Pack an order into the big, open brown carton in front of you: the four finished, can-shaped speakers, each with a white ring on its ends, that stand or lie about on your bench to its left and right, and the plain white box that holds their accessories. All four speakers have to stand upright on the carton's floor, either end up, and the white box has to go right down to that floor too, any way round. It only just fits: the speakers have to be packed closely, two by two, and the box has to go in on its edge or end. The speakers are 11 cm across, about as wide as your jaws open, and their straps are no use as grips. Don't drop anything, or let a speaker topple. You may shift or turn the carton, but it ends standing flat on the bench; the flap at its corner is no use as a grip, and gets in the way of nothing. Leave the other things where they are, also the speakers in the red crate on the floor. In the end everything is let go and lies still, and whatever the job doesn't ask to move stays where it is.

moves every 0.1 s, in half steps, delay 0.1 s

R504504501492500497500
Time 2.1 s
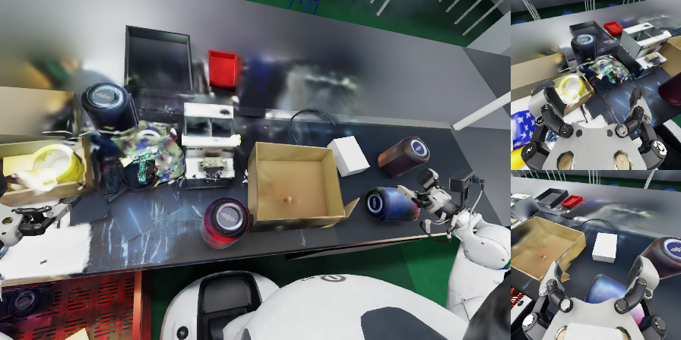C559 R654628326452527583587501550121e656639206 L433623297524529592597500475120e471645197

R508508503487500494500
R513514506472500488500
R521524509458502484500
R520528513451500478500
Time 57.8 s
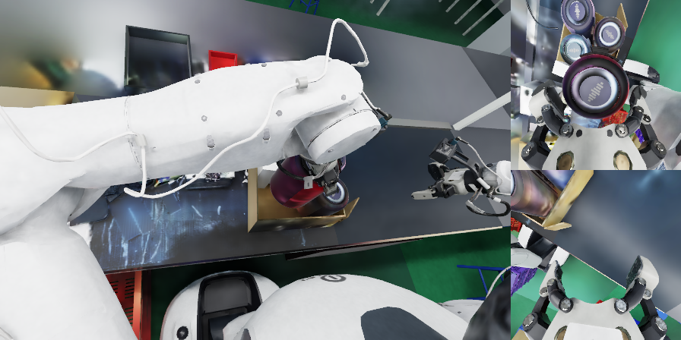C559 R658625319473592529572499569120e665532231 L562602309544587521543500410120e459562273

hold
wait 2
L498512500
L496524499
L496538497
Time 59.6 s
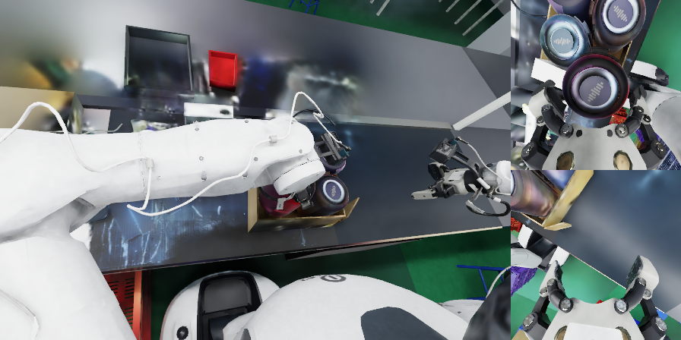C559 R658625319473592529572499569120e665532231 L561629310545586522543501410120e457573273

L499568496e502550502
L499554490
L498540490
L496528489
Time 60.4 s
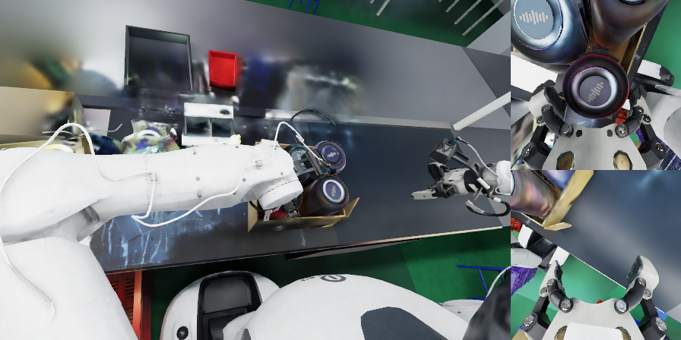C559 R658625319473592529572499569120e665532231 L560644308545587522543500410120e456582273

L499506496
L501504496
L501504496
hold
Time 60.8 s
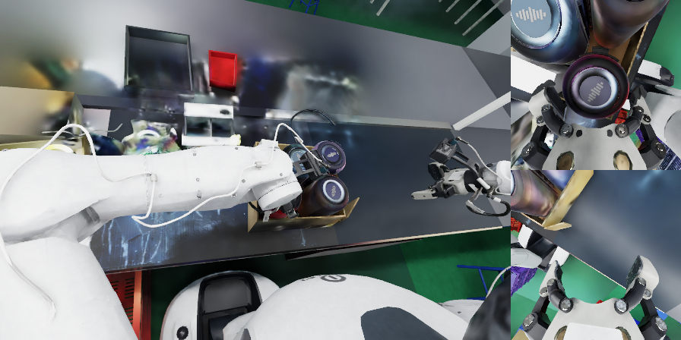C559 R658625319473592529572499569120e665532231 L560645308545587522543500410120e456582273

hold
hold
hold
L500500500500500498514
hold
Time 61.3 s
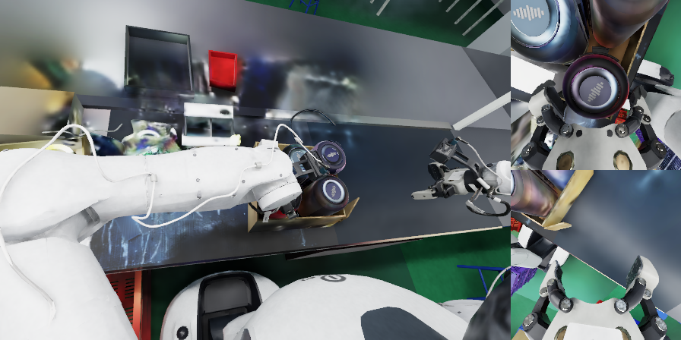C559 R658625319473592529572499569120e665532231 L560645308545587522543500410120e456582273

hold
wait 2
L492490499
L488476496
L485448494
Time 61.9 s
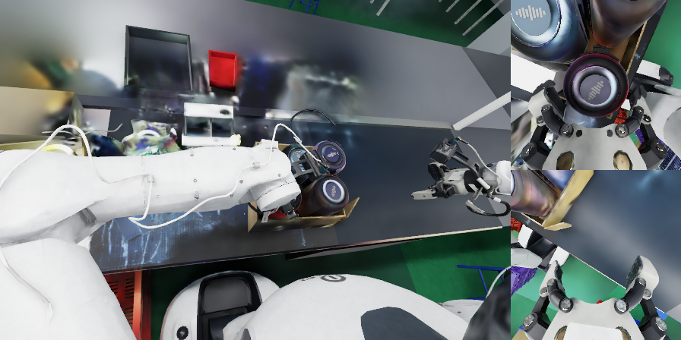C559 R658625319473592529572499569120e665532231 L559644308545587522544500410120e454582272

L481428491
L465428493
L449436492
L429448489e445496449
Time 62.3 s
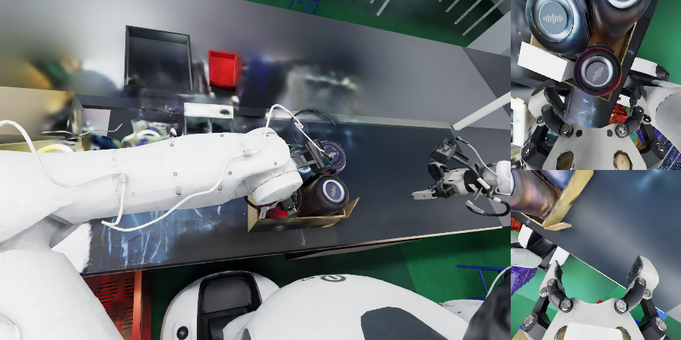C559 R658625319473592529572499569120e665532231 L553631306545587521543500410120e449577268

L417452490e440502439
L427464489
L441470491
L461480492
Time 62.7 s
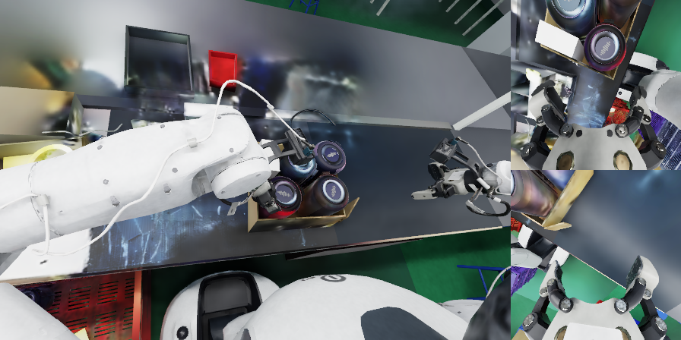C559 R658625319473592529572499569120e665532231 L538623304545587522543500410120e439576257

L474486496
L488494496
L496498497
hold
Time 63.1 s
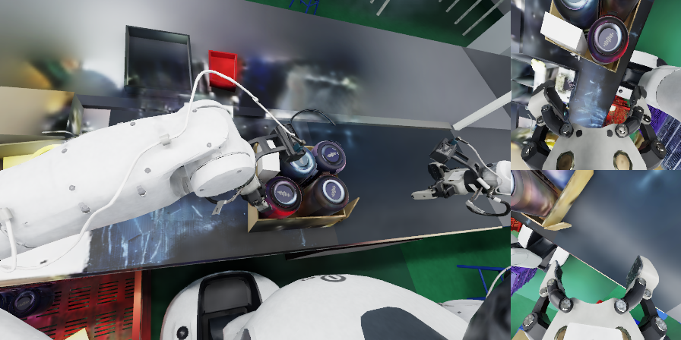C559 R658625319473592529572499569120e665532231 L533620304545586522544500410120e435575252

hold
hold
hold
hold
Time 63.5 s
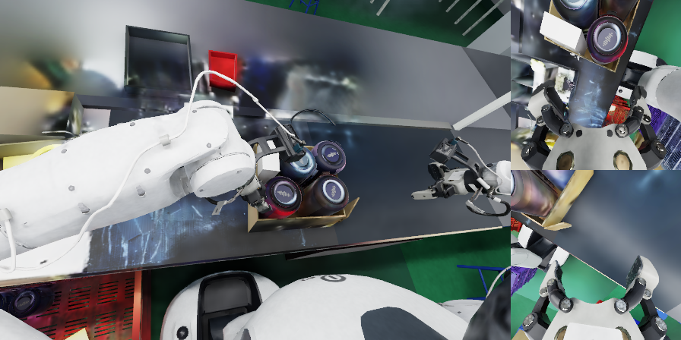C559 R658625319473592529572499569120e665532231 L533620303545586522544500410120e435575252

hold
hold
hold
hold
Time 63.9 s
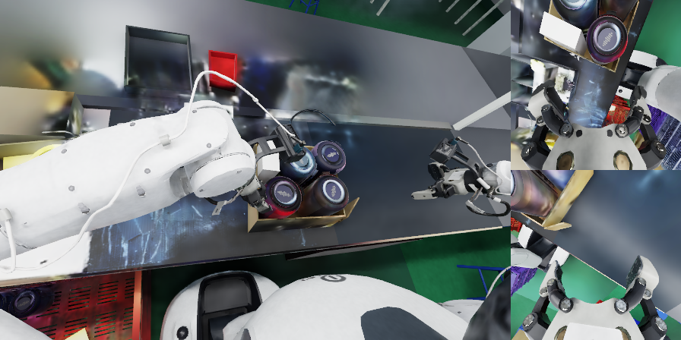C559 R658625319473592529572499569120e665532231 L533620303545586522544500410120e435575252

hold
hold
hold
hold
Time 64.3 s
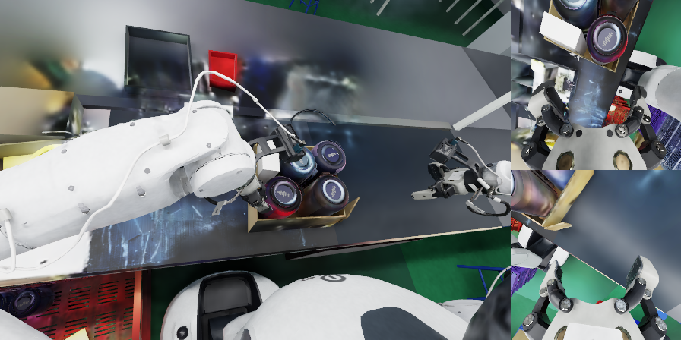C559 R658625319473592529572499569120e665532231 L533620303545586522544500410120e435575252

hold
hold
hold
hold
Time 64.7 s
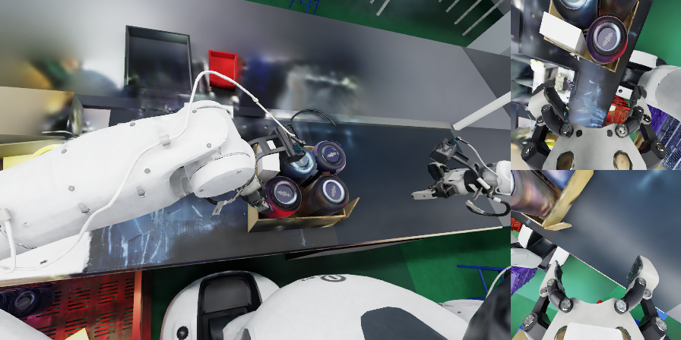C559 R658625319473592529572499569120e665532231 L533620303545586522544500410120e435575252

done
